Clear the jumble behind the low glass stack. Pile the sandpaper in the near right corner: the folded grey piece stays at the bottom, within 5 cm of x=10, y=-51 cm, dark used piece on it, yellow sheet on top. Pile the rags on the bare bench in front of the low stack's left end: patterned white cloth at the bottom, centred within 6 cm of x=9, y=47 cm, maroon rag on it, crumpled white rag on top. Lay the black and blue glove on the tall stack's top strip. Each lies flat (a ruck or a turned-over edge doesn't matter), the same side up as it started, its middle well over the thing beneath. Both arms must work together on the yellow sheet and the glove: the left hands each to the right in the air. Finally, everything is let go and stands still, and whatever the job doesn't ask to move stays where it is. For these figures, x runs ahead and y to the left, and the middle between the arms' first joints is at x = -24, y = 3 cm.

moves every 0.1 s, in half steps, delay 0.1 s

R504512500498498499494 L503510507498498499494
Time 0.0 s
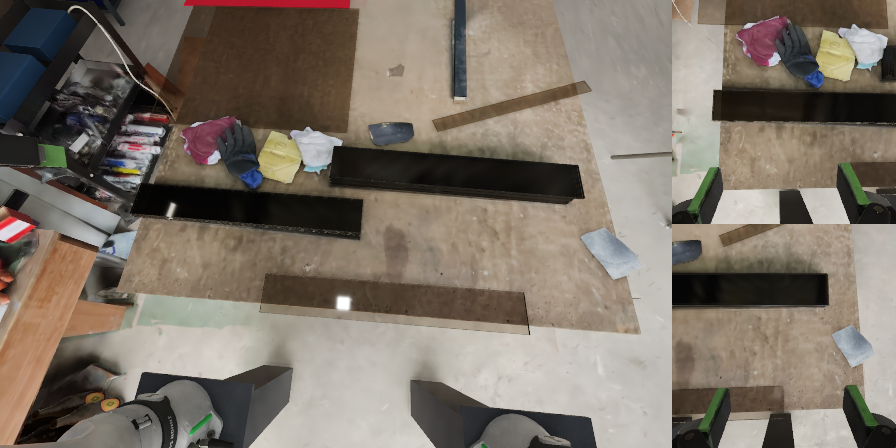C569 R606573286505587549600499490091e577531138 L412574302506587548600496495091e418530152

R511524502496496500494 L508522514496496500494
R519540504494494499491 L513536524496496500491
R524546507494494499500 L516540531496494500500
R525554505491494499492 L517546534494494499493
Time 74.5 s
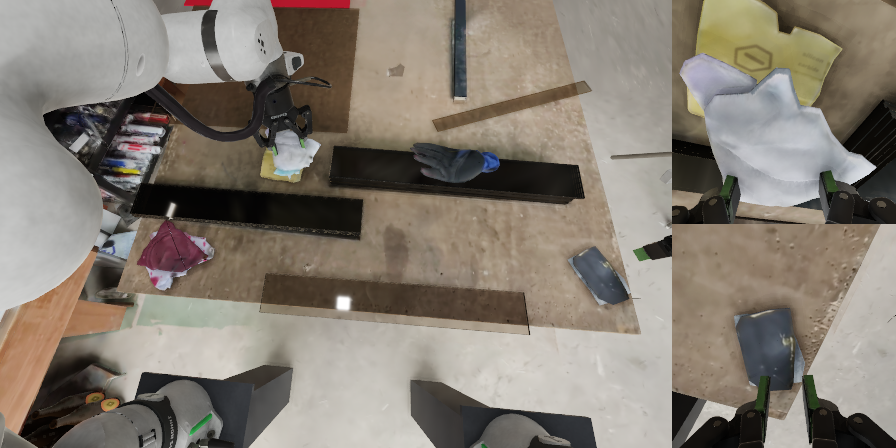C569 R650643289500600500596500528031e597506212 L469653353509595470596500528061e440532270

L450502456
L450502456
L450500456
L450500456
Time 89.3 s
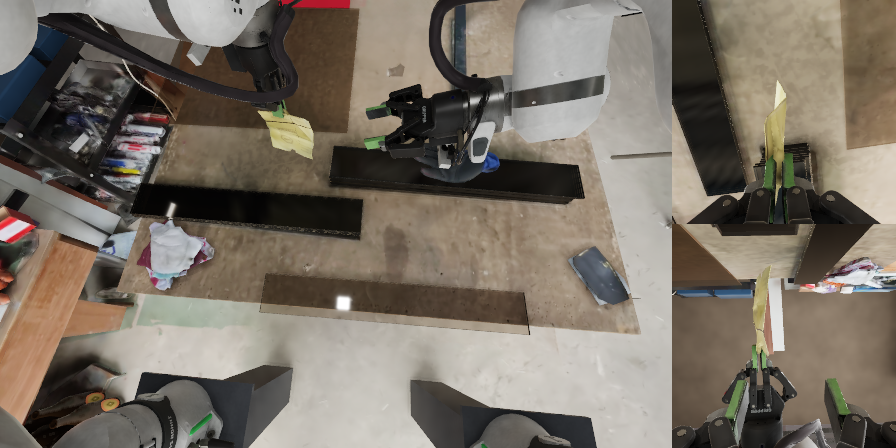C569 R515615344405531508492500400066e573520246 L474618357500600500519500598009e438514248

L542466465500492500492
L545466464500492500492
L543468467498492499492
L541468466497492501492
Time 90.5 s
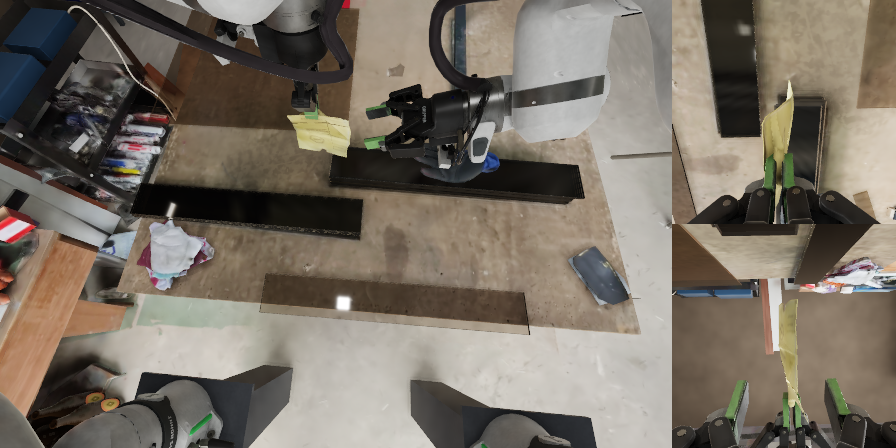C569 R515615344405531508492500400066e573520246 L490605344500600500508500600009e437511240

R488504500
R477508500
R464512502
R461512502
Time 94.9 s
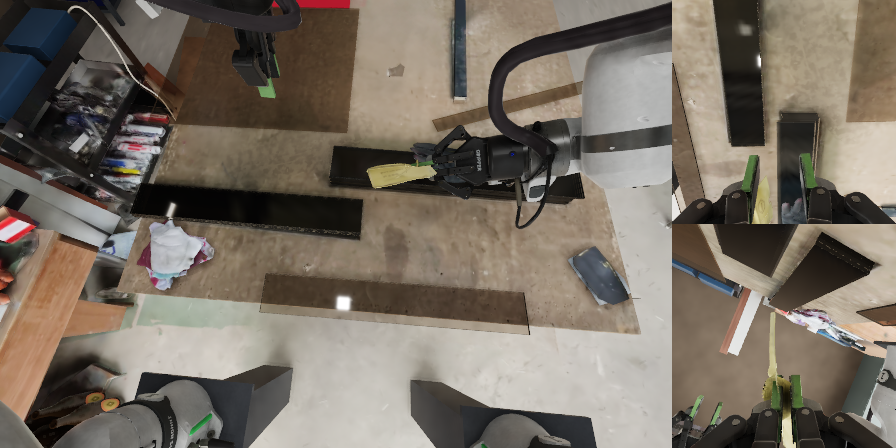C569 R541623323408539509511546412010e583512235 L475590345499600500508500600037e430508235

R560506462519492495490
R560506462519490495490
R560506462520490493490
R560504462520492493490
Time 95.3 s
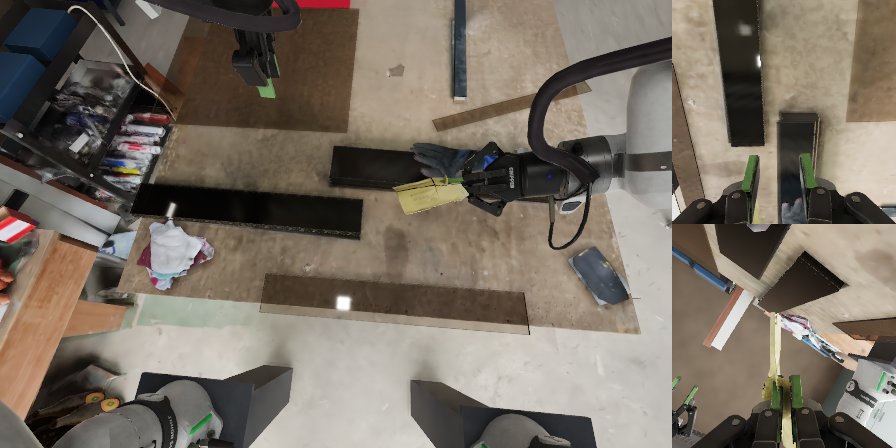C569 R552624316409541509517556419010e586510231 L475590345499600500508500600037e430508235

R559504461519492495490
R561508464519492495490
R562512467519490495490
R563514473519492495490
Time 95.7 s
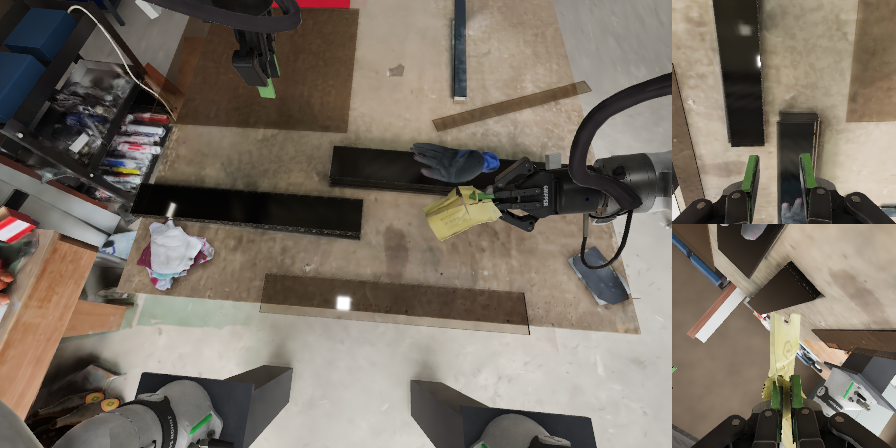C569 R566626308411544511525568431010e590509227 L475590345499600500508500600037e430508235

R565514474519492495490
R566518476519492495490
R566518476517490494490
R566518479519490492490
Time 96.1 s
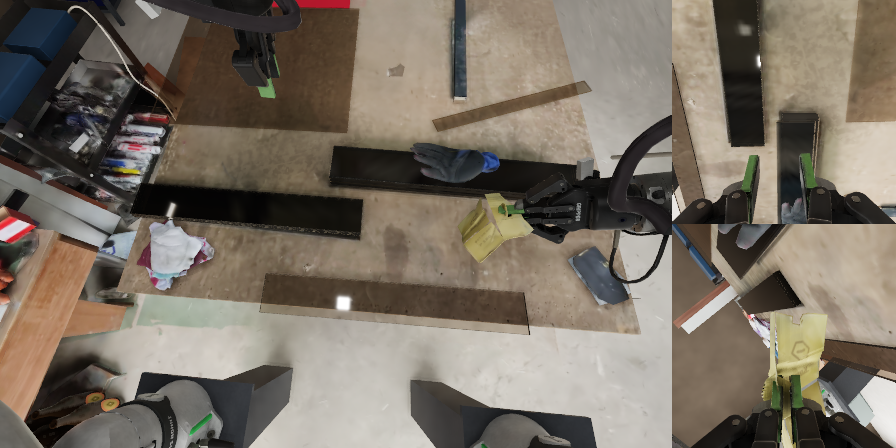C569 R578629304412545512531576442010e593509228 L475590345499600500508500600037e430508235

R566516479520490493490
R564518478519492495490
R566520476518492497490
R566518479519490495490
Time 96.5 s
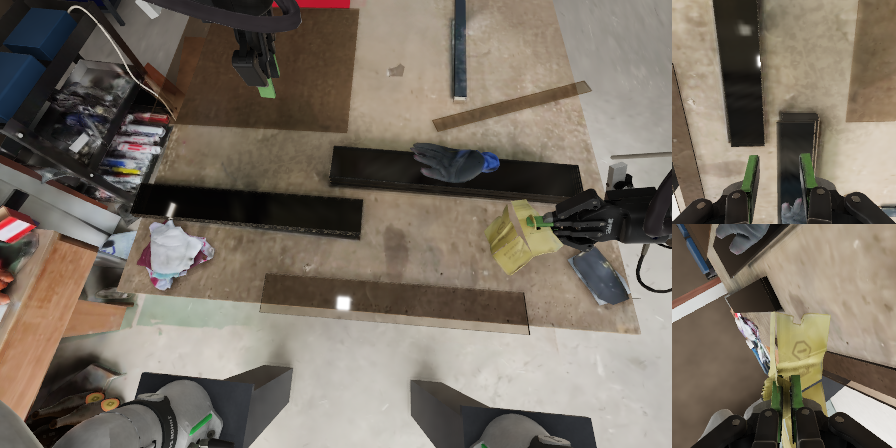C569 R593633299413547515538582458010e597511231 L475590345499600500508500600037e430508235

R566516479519490495490
R566516479519492495490
R566518476519492495490
R566520476519492495490
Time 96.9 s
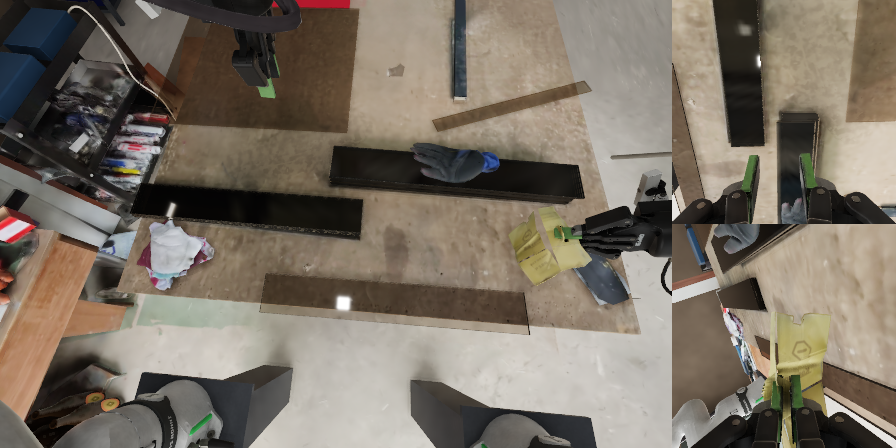C569 R607636294414549517543586473010e601514235 L475590345499600500508500600037e430508235

R566518479517490494490
R565522481515492495490
R562526481514492497491
R558534486510494499491
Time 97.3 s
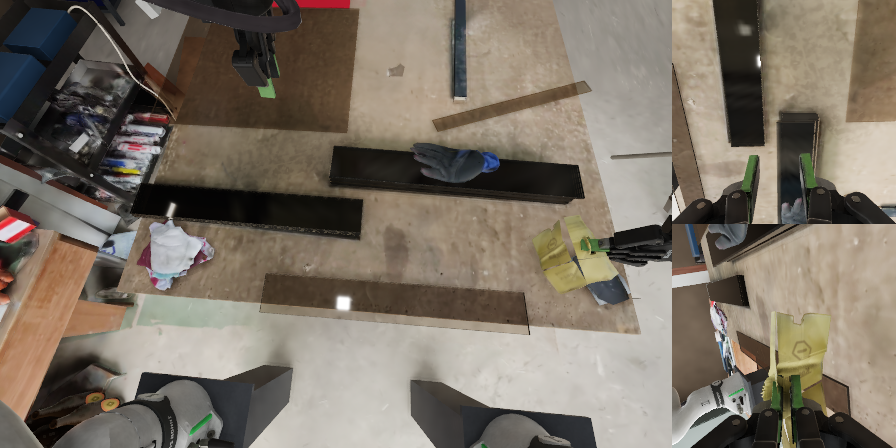C569 R620641290415550519548587487010e607519240 L475590345499600500508500600037e430508235

R557540487
R555542493
R555540493
R558538493
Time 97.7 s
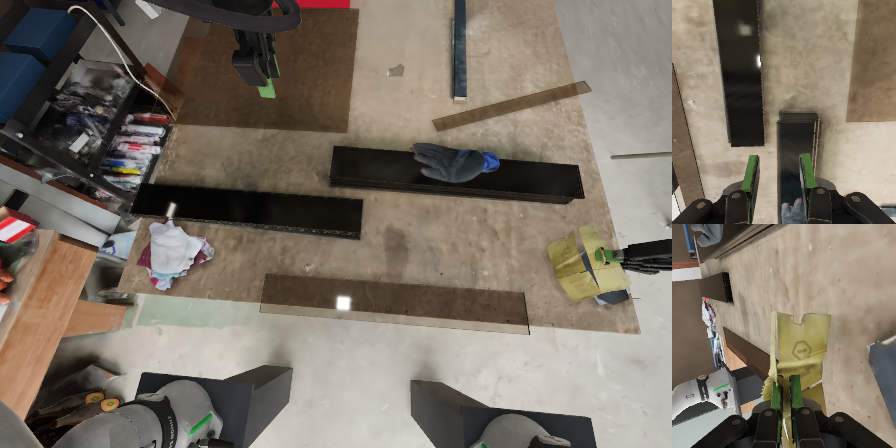C569 R632649288415550519549587488010e614527246 L475590345499600500508500600037e430508235

R561536492
R558534493
R550528495
R537520497
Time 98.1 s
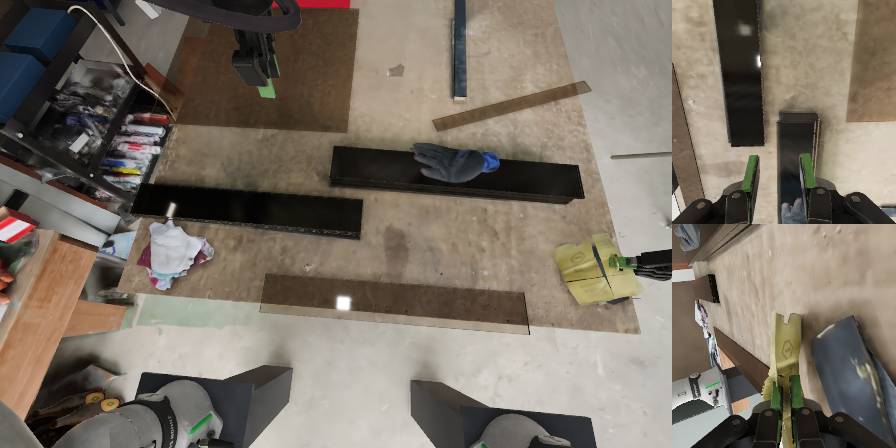C569 R643657286415550519548587488010e622535251 L475590345499600500508500600037e430508235

R530514497
R526514495
R522514495
R519512495
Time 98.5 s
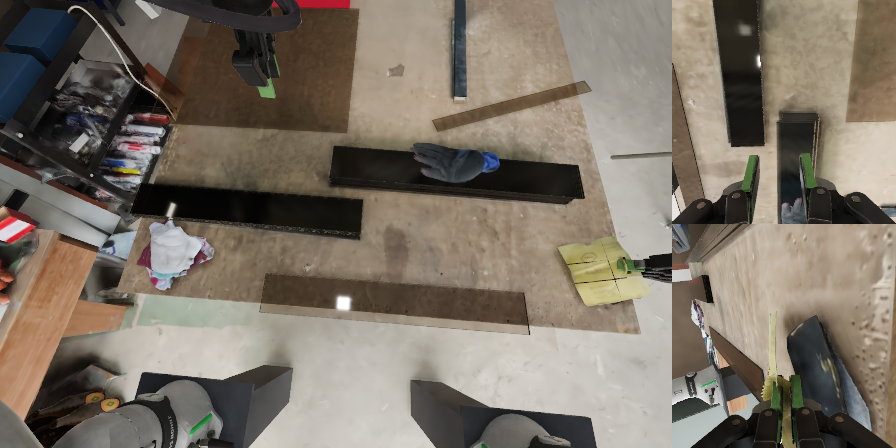C569 R649659286415550519548587488010e626540252 L475590345499600500508500600037e430508235

R514508497
R513506498
R514508497
R514508497
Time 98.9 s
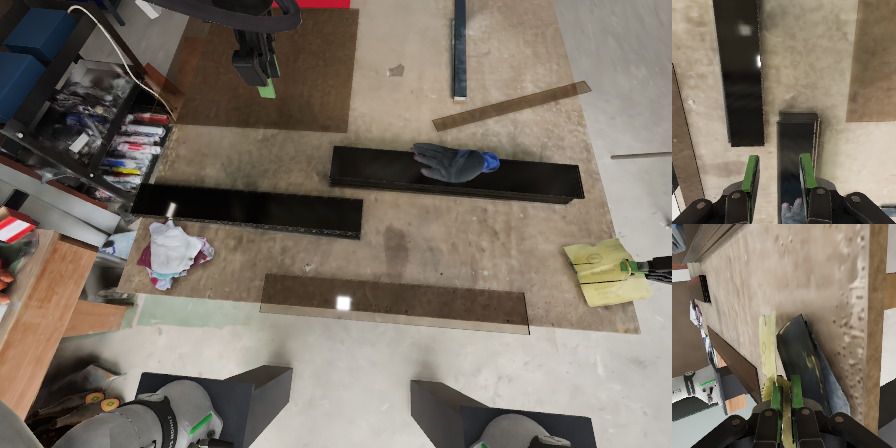C569 R652661285415550519549587489010e628542252 L475590345499600500508500600037e430508235

R512506496
R507504497500498500518
R503502499500498500518
R500500500500500500518
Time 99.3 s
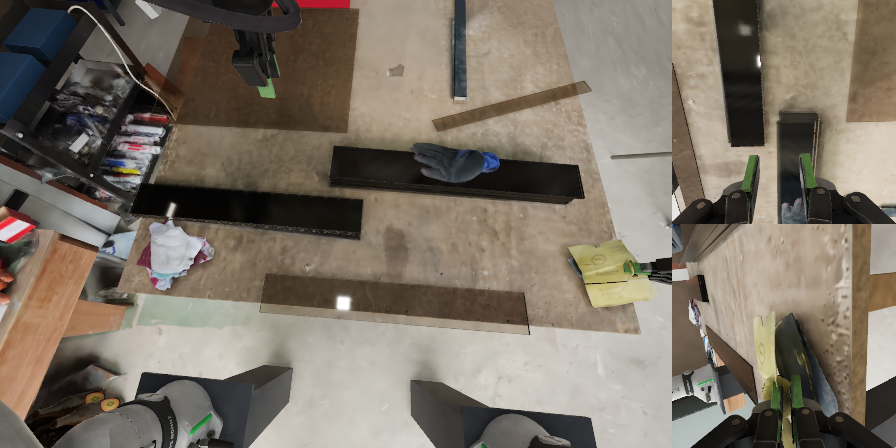C569 R653661285415550519549587489018e629543252 L475590345499600500508500600037e430508235

R501500498500500500509
R501500498
hold
hold
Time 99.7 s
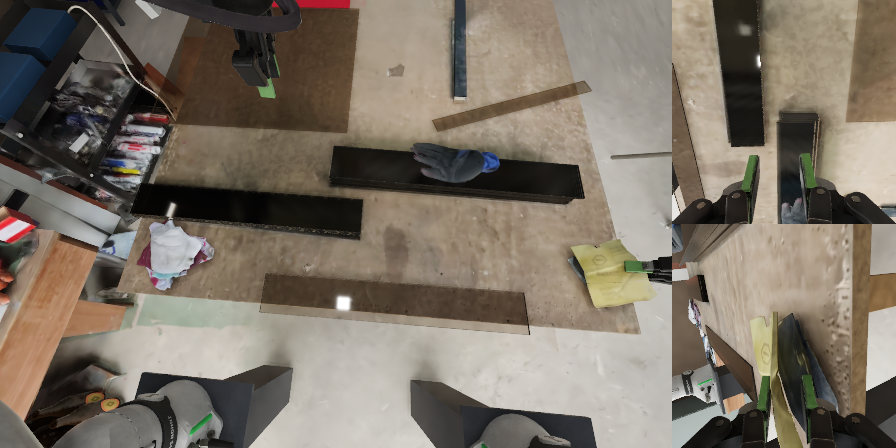C569 R653661285415550519549587489028e629543252 L475590345499600500508500600037e430508235

hold
hold
R514496497
R528492496
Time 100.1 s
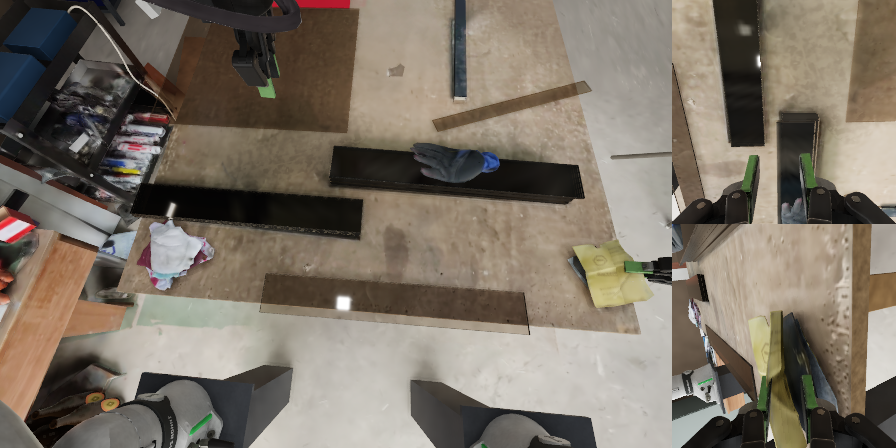C569 R654661285415550519549587489028e630543251 L475590345499600500508500600037e430508235

R545480495
R549472492
R544460493
R535450496
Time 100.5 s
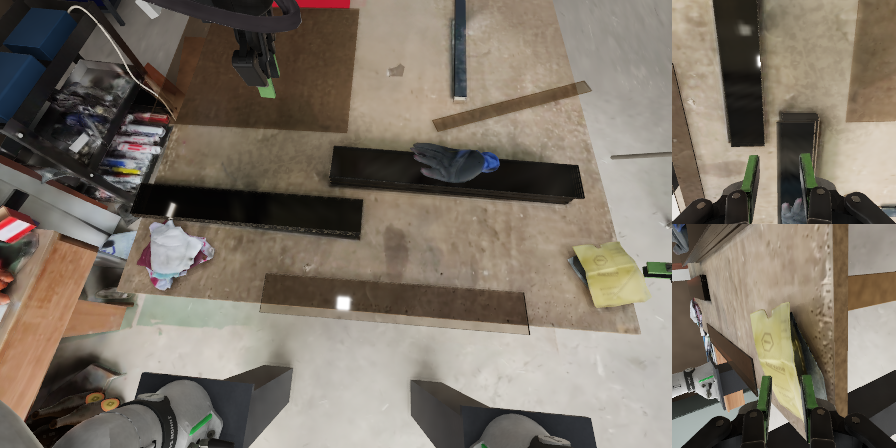C569 R663656283416550519549587489028e633543249 L475590345499600500508500600037e430508235

R523438497
R515428498
R505436499
R501448498
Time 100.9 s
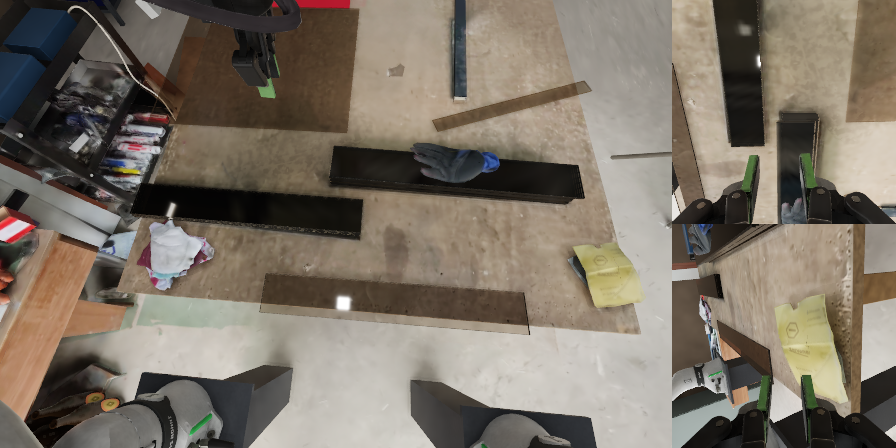C569 R667642283416550519549587489028e633540245 L475590345499600500508500600037e430508235

R497476498
R497494498
hold
hold
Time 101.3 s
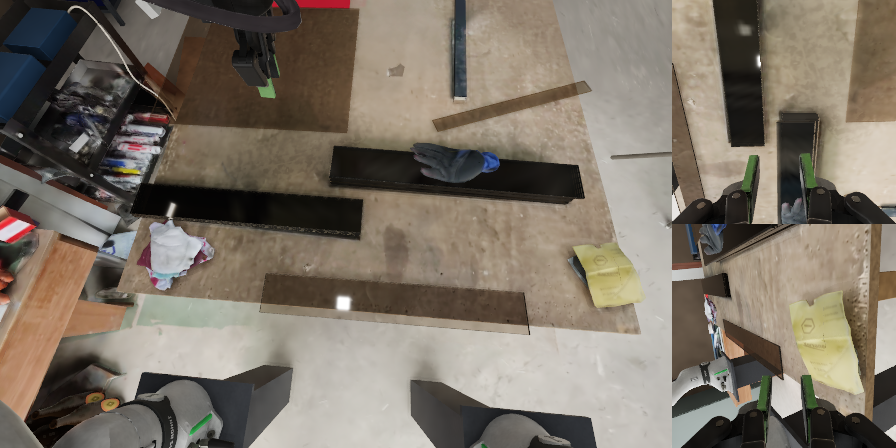C569 R667639283415550519549587489028e632537244 L475590345499600500508500600037e430508235

hold
hold
hold
hold
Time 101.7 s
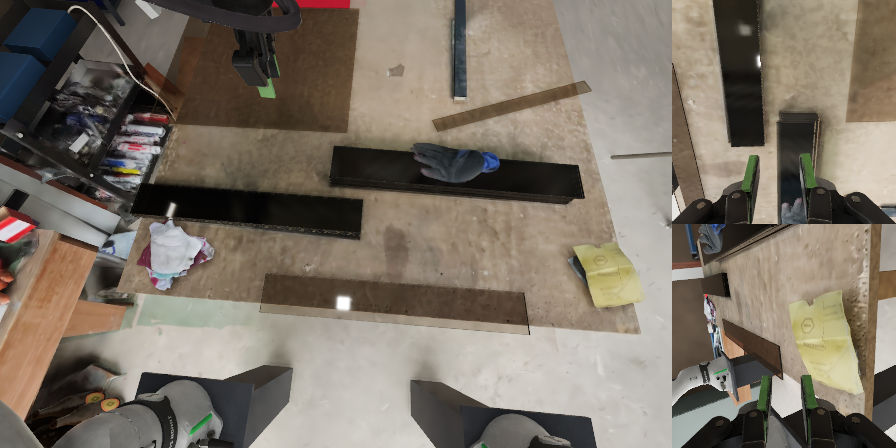C569 R667639283415550519549587489028e632537244 L475590345499600500508500600037e430508235

hold
hold
hold
hold
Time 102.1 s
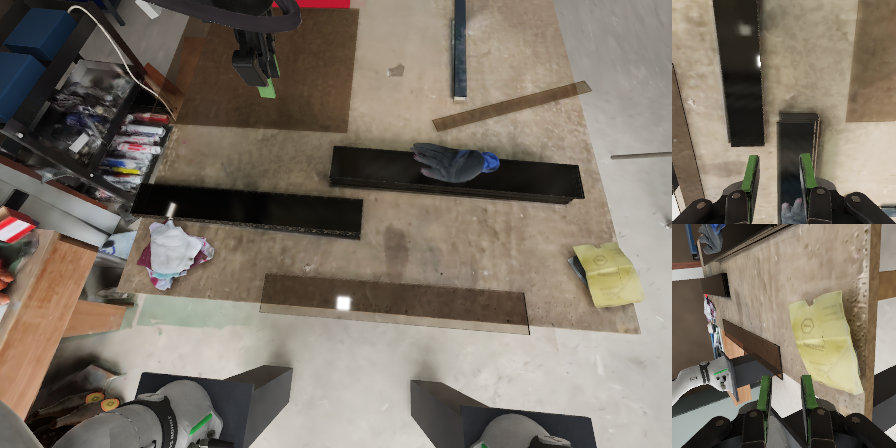C569 R667639283415550519549587489028e632537244 L475590345499600500508500600037e430508235

hold
hold
hold
hold
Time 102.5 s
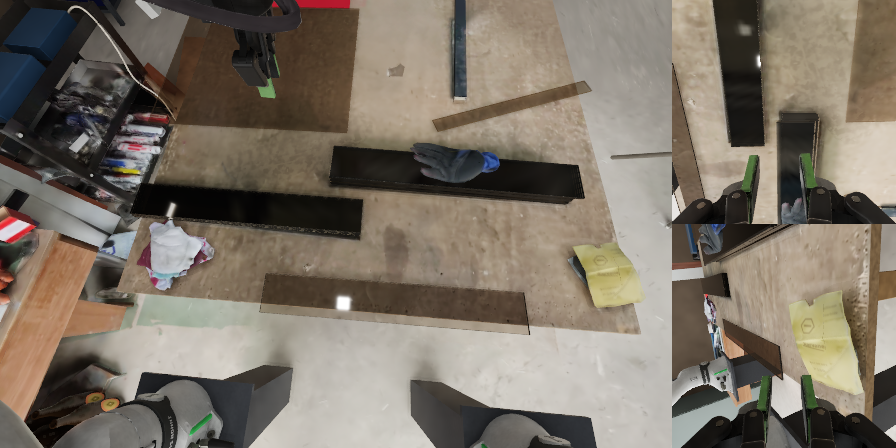C569 R667639283415550519549587489028e632537244 L475590345499600500508500600037e430508235

hold
hold
hold
hold
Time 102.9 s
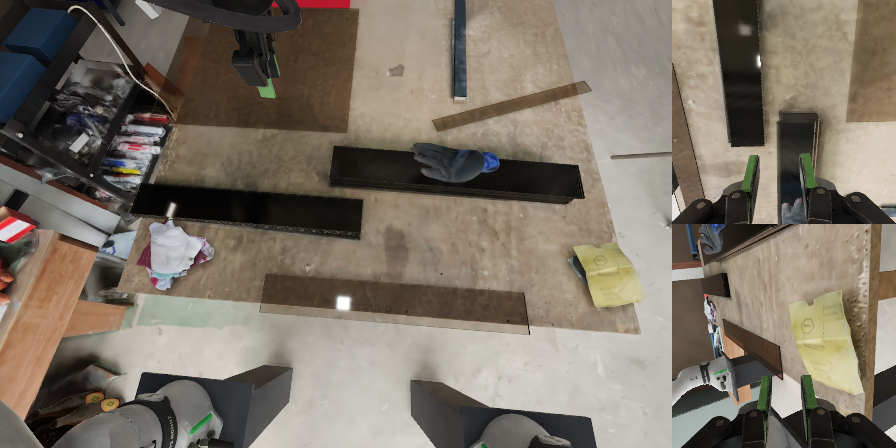C569 R667639283415550519549587489028e632537244 L475590345499600500508500600037e430508235

done
